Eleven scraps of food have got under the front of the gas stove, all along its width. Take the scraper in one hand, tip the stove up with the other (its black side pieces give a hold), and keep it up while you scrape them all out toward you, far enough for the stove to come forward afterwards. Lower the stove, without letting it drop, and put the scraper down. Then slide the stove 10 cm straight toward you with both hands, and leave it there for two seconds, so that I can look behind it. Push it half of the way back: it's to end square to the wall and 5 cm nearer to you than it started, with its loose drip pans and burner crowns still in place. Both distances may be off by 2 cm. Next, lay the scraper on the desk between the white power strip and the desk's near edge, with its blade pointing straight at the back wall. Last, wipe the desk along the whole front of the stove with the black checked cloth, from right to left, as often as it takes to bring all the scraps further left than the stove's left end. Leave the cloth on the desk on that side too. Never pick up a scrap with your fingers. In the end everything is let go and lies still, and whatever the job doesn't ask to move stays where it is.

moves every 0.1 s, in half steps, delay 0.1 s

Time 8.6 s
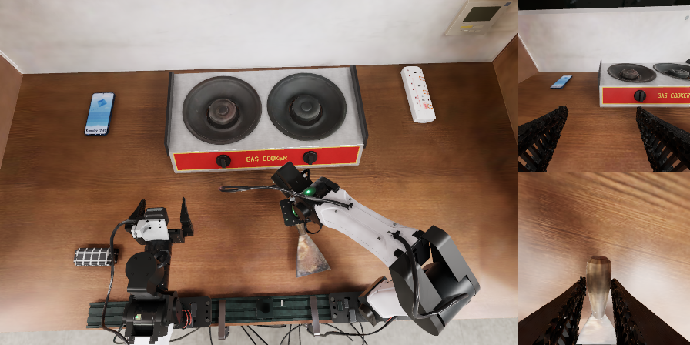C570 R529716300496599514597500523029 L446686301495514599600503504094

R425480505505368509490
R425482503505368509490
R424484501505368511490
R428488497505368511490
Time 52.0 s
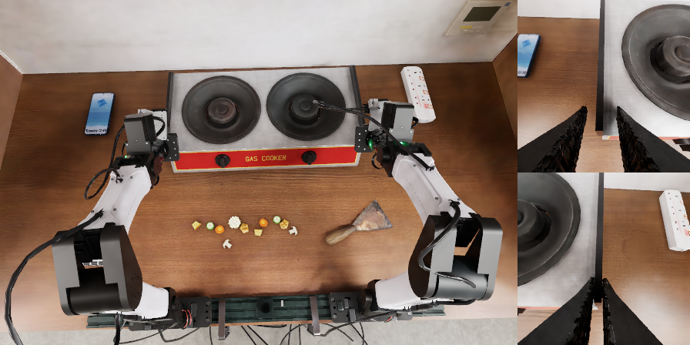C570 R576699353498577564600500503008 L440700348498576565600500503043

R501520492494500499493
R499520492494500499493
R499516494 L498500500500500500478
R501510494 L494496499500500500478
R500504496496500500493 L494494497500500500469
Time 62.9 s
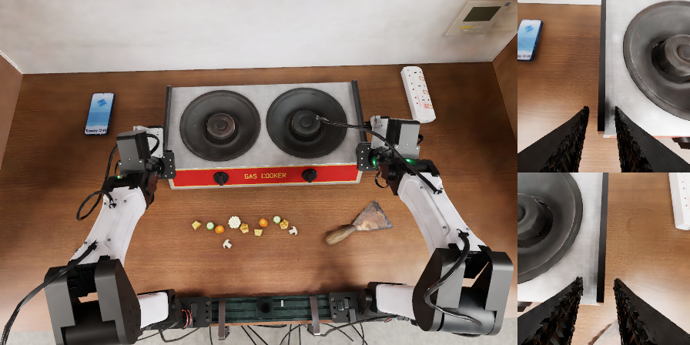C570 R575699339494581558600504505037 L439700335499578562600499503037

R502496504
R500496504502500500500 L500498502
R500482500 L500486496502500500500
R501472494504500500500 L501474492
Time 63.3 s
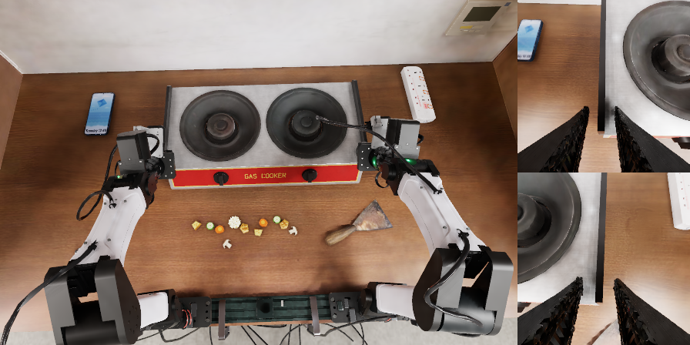C570 R575699339495581558600503504037 L439700335499578562600499503037

R506444480506506501500 L496450474502496500500
R509420471508510501500 L494434459502494498500
R506424456502528504500 L473436445502478496500
R503438450497544510500 L454444437503462494500
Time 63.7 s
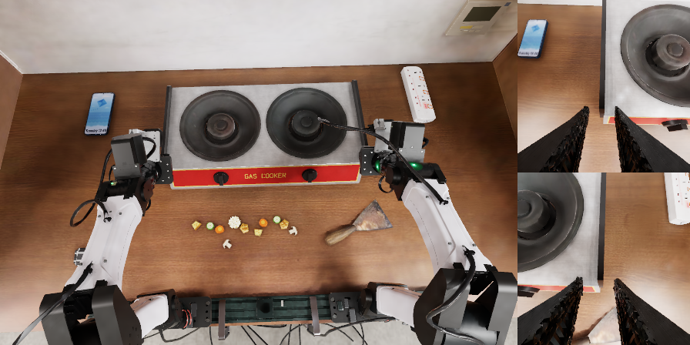C570 R576694333497583556600503502037 L438693329498579562600499504037

R493470441491562515505 L429476421497442492500
R484492436488572519505 L414506408491430487500
R476506432486580523505 L407530397485422485500
R475518423482584524500 L409538395484420482500
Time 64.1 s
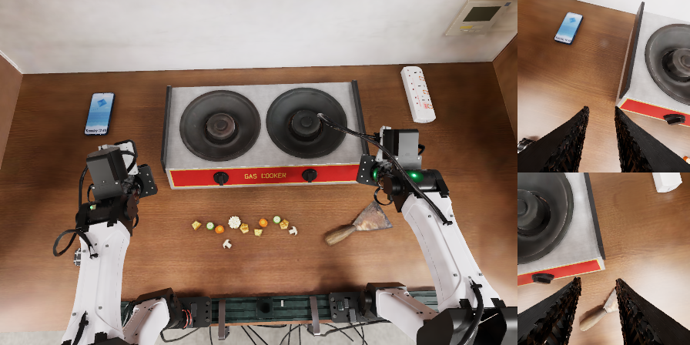C570 R573691321505588547597507477042 L427688316484579559595496531037

R473528417478584526500 L415534396485420485506
R470534415476584526500 L417532396487420485506
R468536411476584526506 L425532399487420485511
R466540409474584526506 L429534399487420485509
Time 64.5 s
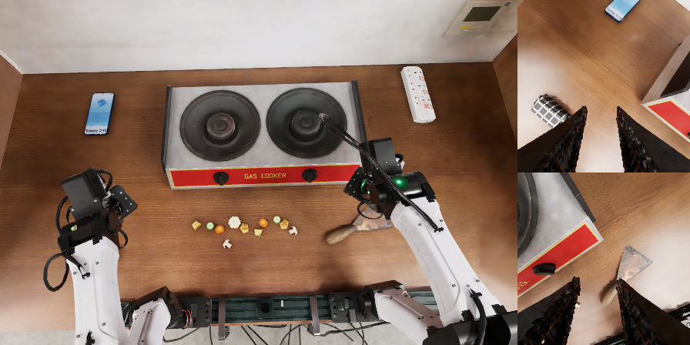C570 R568694309510594533584510446044 L415691301471584545578494562043

R470540407472580522505 L437534400485420485516
R468542407470576521500 L441534400485420487512
R473552417472562518500 L448536405485424487517
R476562430477550514500 L452540407483426484512
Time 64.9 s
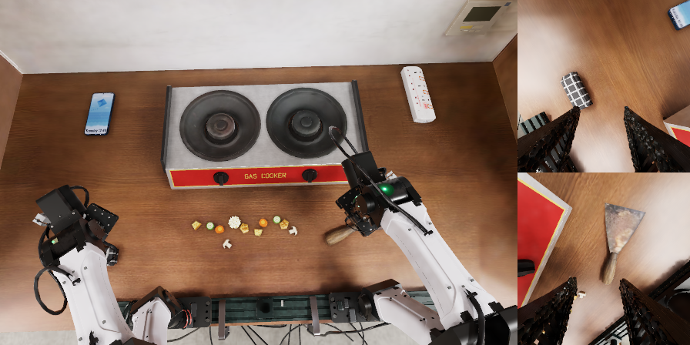C570 R563700293509599512555505417052 L402695284462589523542494591065

R486568451483530507500 L465552420485438487512
R491568471490516503500 L474560435487450487507
R495554484494508501500 L488570459491470491500
R497542484492504501500 L496574476493484493500
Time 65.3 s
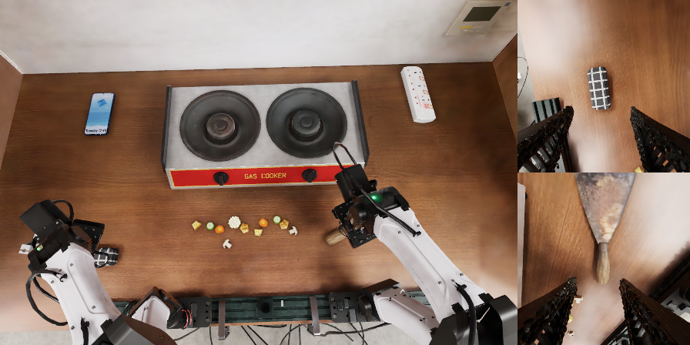C570 R561709288507600506542502409052 L397701273463592508515498599079

R497526486494502501500 L503560486492492495500
R495518486494502501500 L503544488492492495500
R495514486494502501500 L501528490494494497500
R497512486494502501500 L501520490494494497500
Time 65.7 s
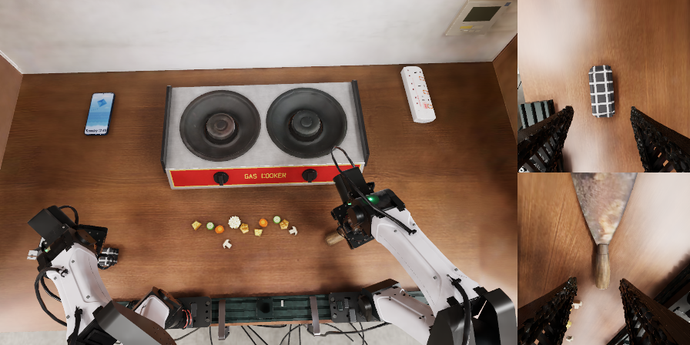C570 R561712288507600506542502409052 L395709272463593505510498600079

R497512484492502501500 L503516488494494495500
R497514484492502501500 L503514488494494495500
R497510488494502501500 L503514490494494497500
R497506492 L503514490494494497500
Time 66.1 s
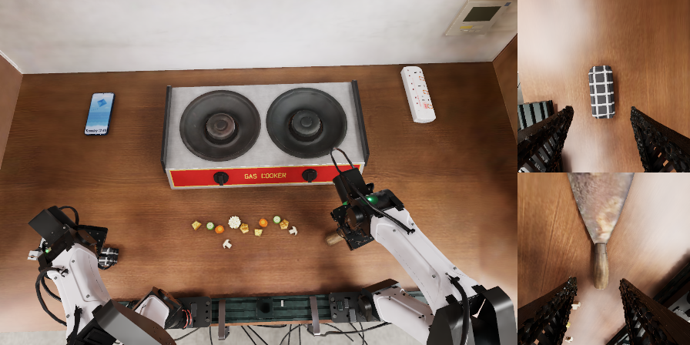C570 R561713286507600504541501409052 L395710272463593505509498600079

R498502496 L503512490494496497500
L503508494
L502504498
hold
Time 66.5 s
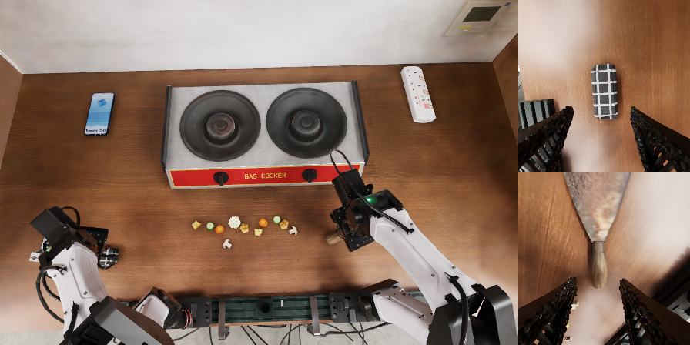C570 R560714286506600503540500409052 L395711271464593503507500600079

hold
hold
hold
R500512498500502498500
R500524496498506496500
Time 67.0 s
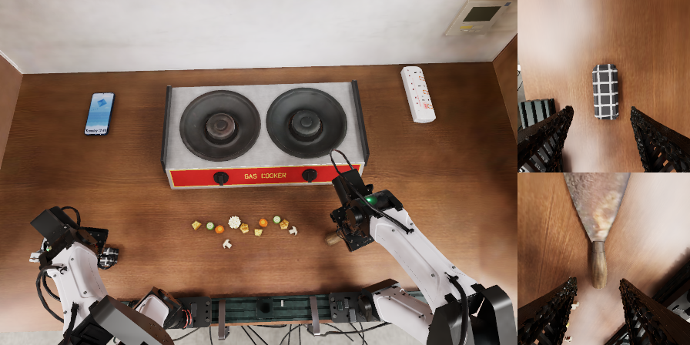C570 R560714286506600503540500409052 L395711271464593502507501600079

R494544497
R492556501500502496500
R498546504
R503530506502500498500
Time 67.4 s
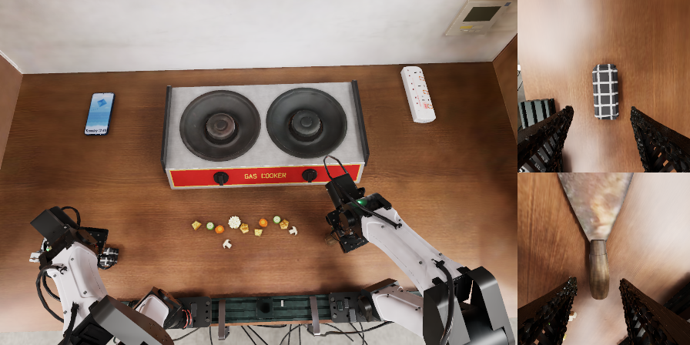C570 R559722285507600502539499408052 L395711271464593502507501600079

R503512508504500498482
R502504504502498500482
R500502502502496500474
R498502502502494500482
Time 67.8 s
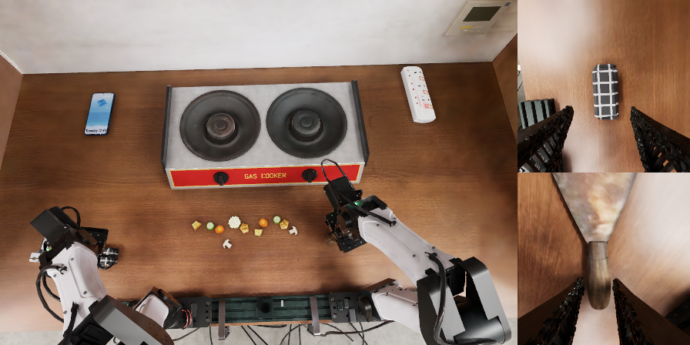C570 R558724285507600502539499408035 L395711271464593502507501600079

R498502502500496500471
R498500502500496500471
R498502502500496500471
hold
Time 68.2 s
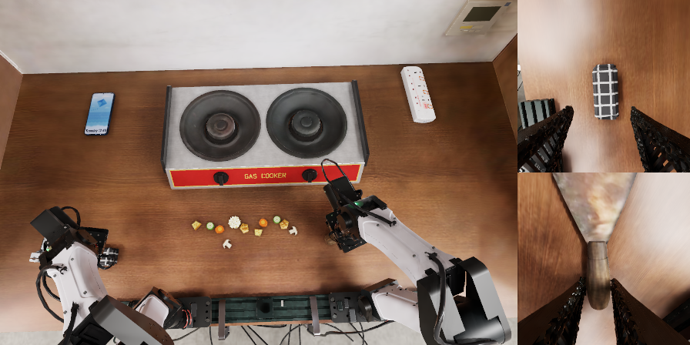C570 R558724286507600502539499408029 L395711271464593502507501600079

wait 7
R500474518508496501490
R503446536514498501490
R517424538514482503490
R526408543516466503490
R581426540514438501490
R625448540510416499490
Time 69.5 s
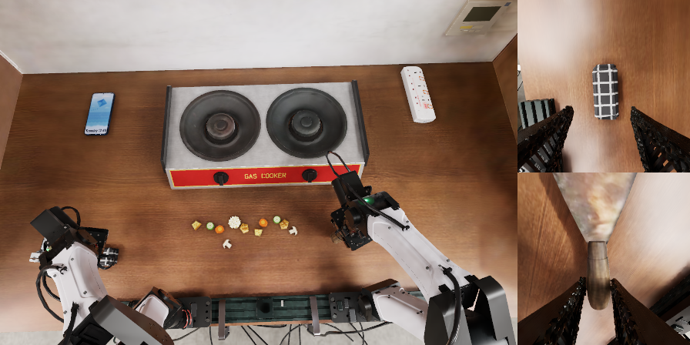C570 R562716287506600503547500412029 L395711271464593502507501600079

R658462535509404495490
R662466531507396495490
R668472531507396495490
R676478530507396495490
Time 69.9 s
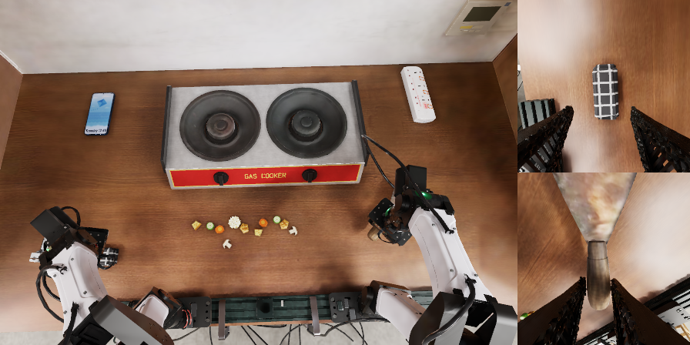C570 R587714289503600505571501430029 L395711271464593502507501600079

R678488532509396493490
R678492532509398493490
R672498530509402493490
R674502526509410493490
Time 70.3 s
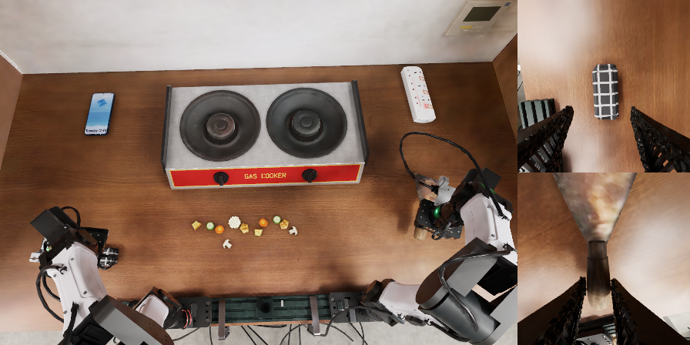C570 R616716291501600504593501464029 L395711271464593502507501600079

R649504522509428491490
R625506519509444491490
R565516510504464496490
R524528502502482500490
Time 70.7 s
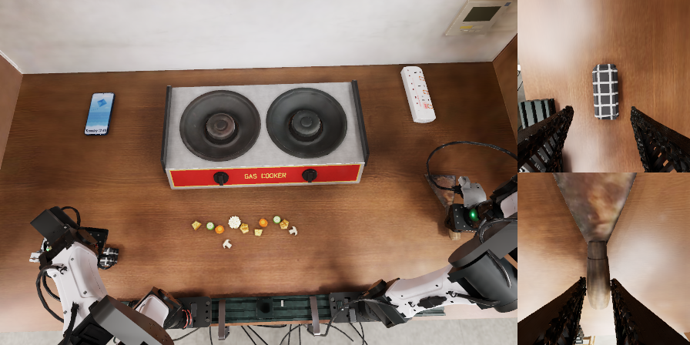C570 R637721293500600504600500495029 L395711271464593502507501600079

R510520505504492500490
R510514505
R502508504
R498508504504498502490
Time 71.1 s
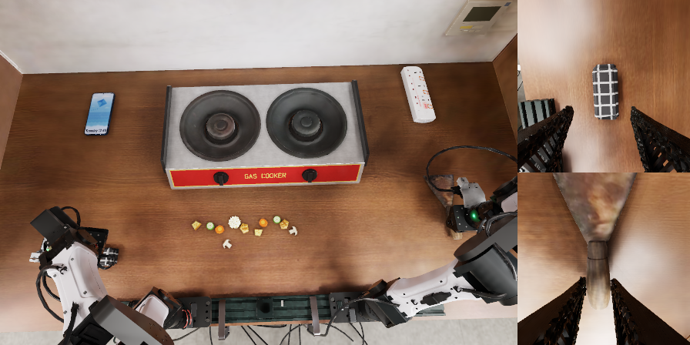C570 R639724294500600505600500500029 L395711271464593502507501600079

R494508501502496502490
R492508501502496504490
R492506499500496504514
R494504497500496504508
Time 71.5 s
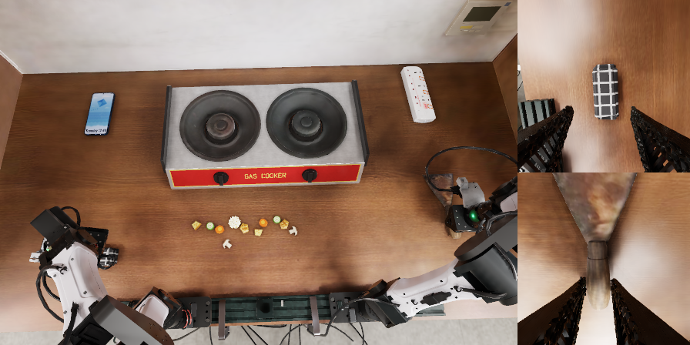C570 R639724295500600507600500500029 L395711271464593502507501600079

R494504497500496504506
R494502499
R496502500
R496502500
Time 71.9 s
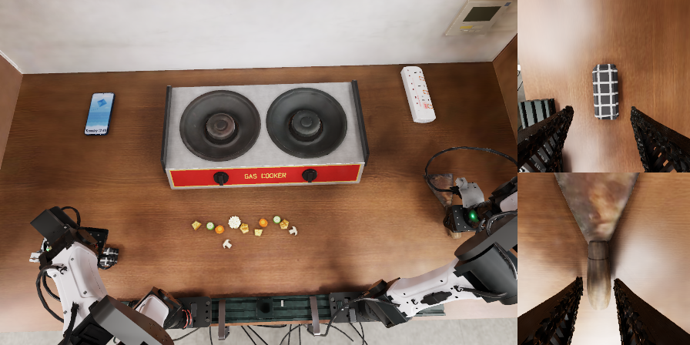C570 R638725294500600506600500501037 L395711271464593502507501600079

hold
R498500502502498502517
R498500502502500500517
R500500500502500500508
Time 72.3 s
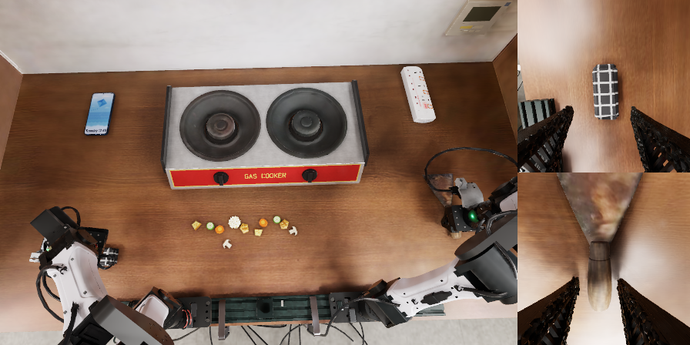C570 R638725295499600506600501502049 L395711271464593502507501600079

hold
hold
hold
hold
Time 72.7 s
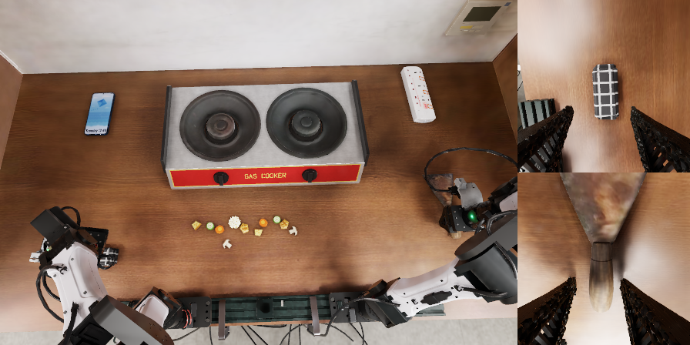C570 R638725295498600507600501503053 L395711271464593502507501600079

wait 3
R502484504 L502512504500498498500
R503470506502500498500 L503526510498494498500
R504436518510500501500 L497546516500490498500
R509402533520500502500 L486558519502484502500
R513368559539504516500 L485544513502488502495
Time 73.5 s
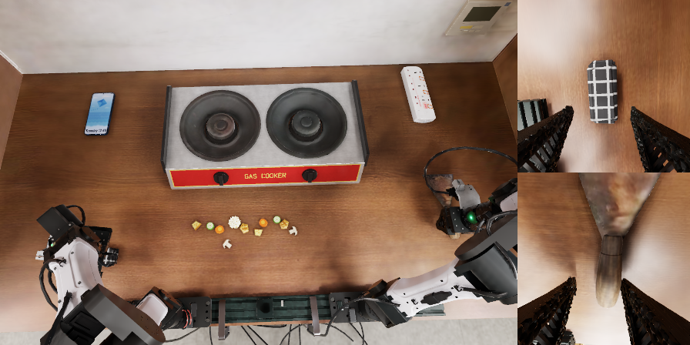C570 R635725293493600504600506503053 L396715272466594501506501600079

R509352577552506529500 L489528507502494502495
R507356575556510541500 L489506507504498504478
R504366571556510549500 L491500505504498504480
R505398557546508544500 L492500501502496504472
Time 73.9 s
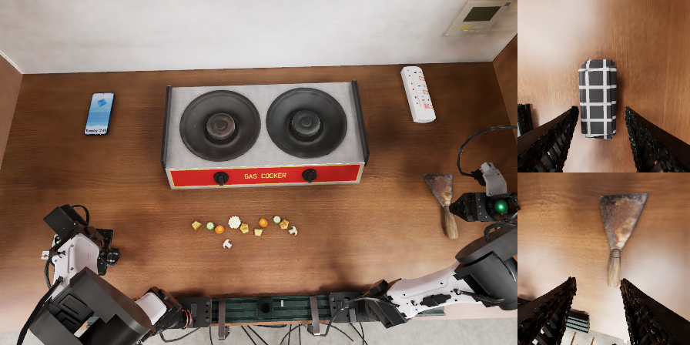C570 R633702300474594522596527501053 L395722273466594500503501600061

R506420547537508538500 L490500497502496504480
R507442531526506524500 L490500495502494504472
R512458521517504514500 L491500493500494504473
R513474511510502503500 L490500495500494504460
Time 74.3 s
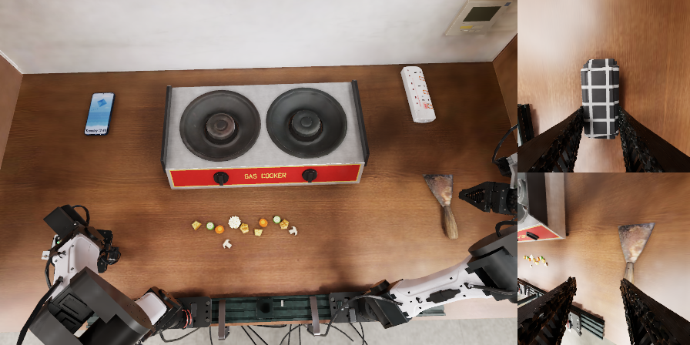C570 R631692305455582536588547502053 L395722273466594500503501600046

R515484507506502499500 L490500495500494504460
R516488505504502496500 L490500495500494504460
R516488505 L490500495500494504490
R516488505504502496500 L490500495500494504490
R516488503 L492500495500496504490
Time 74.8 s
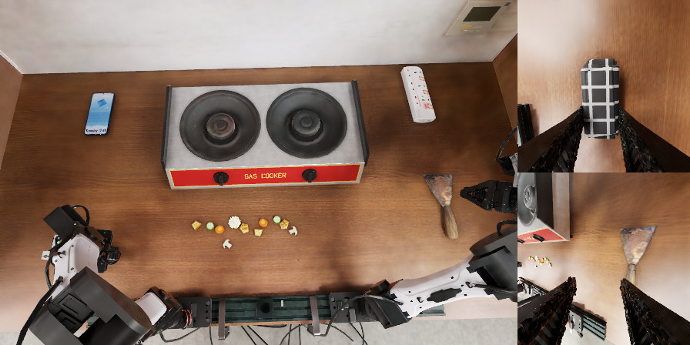C570 R631690305454581537587549503053 L395722273466594500502501600046

R512492503 L492500495
R506496501 L496500496
R502500502 L498502496
hold
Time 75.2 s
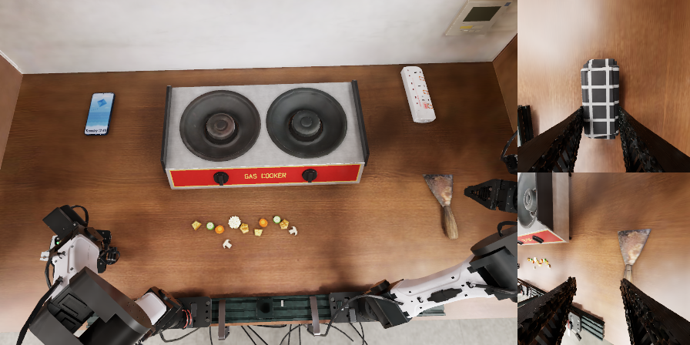C570 R633689306455581538588548503053 L394722273465594500501500600046

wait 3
L495472516506506505490
L489442535511514507490
L509430535508528505490
L527422537508540503490
L566438550508566501490
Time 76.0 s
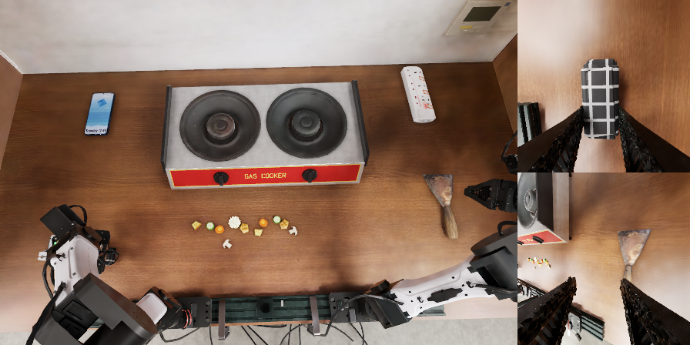C570 R633689306455580539588548503053 L395718272465594500504502600046

L596456567508588499490
L620468573508602497490
L633480564503604494490
L639482561505602494490
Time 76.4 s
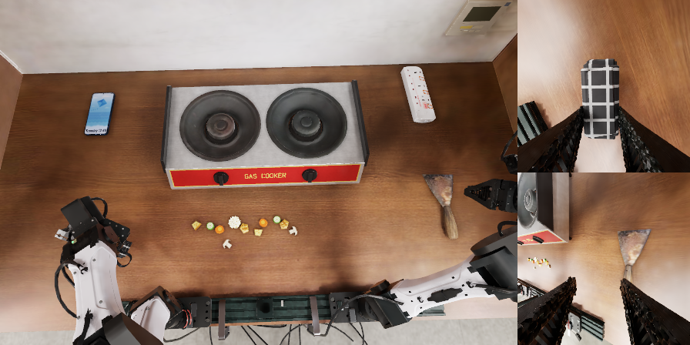C570 R633689306455580539588548503053 L409712280467593515543501590046

L644480555504600496490
L650476548506592497490
L653472544506586497490
L667474537506584497490
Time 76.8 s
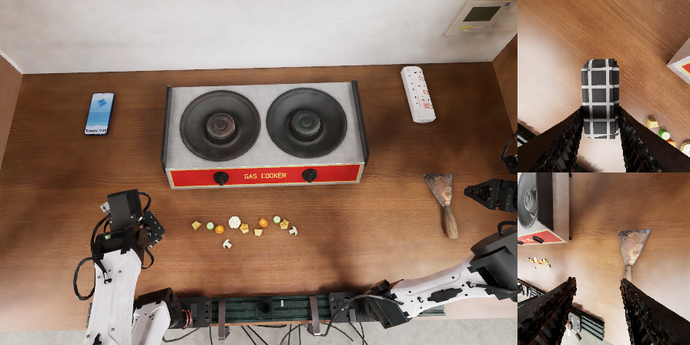C570 R633689306455580539588548503053 L431710288478593529582501557046

L680474533507584495490
L691474521507586495490
L698474514505586492490
L704476511505584490490
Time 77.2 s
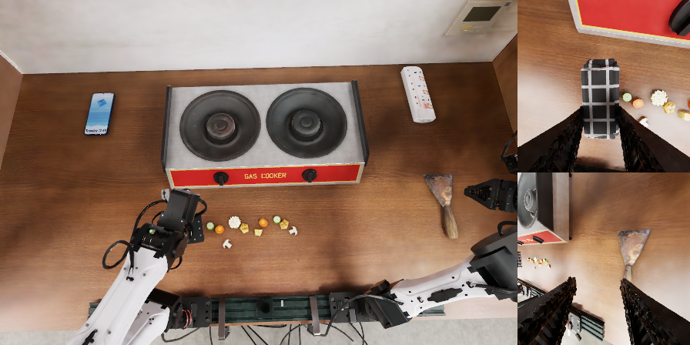C570 R633689306455580539588548503053 L460710290495594534600502509046

L706476509503582490490
L706478507501576490490
L708480507501574490490
L708482507501568488490
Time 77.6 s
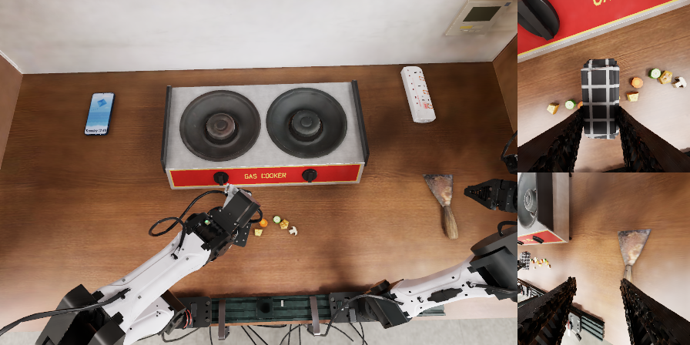C570 R633689306455580539588548503053 L487711292508594533596502472046

L708482505501564490490
L707484503499558490490
L707486503499554490490
L704486505499550490490
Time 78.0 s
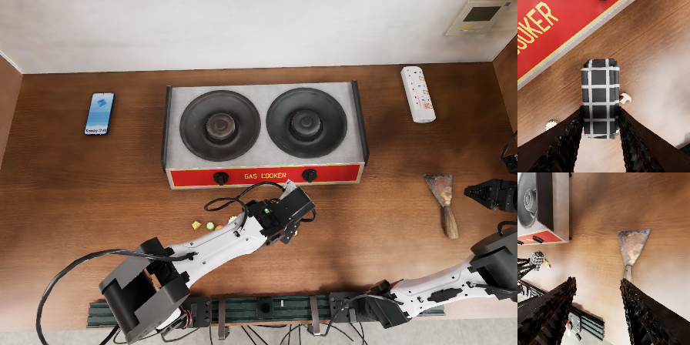C570 R633689306455580539588548503053 L521713295518594529581502442046

L702486504497550490490
L690494511497546492490
L679504516499542492490
L657512520498536496490
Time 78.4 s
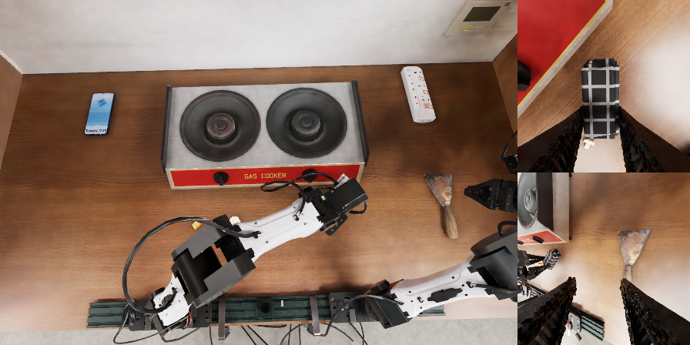C570 R633689306455580539588548503053 L551716301524594525569501427046

L641514517498532498490
L600514503498526496490
L565512490497520492490
L536512477495516493490
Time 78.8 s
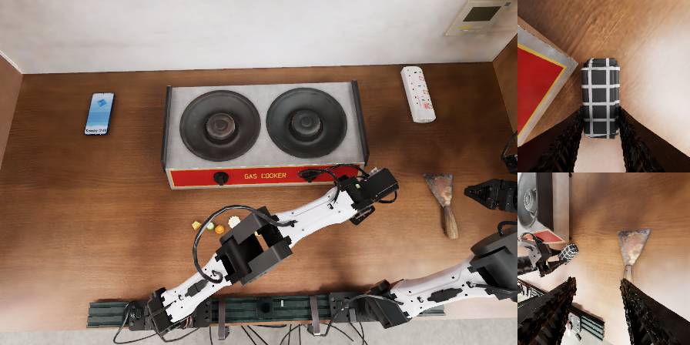C570 R633689306455580539588548503053 L567721307525594523562503422046

L530518475494514495490
L528518474494512495490
L525520472494512497490
L523520472494512497490
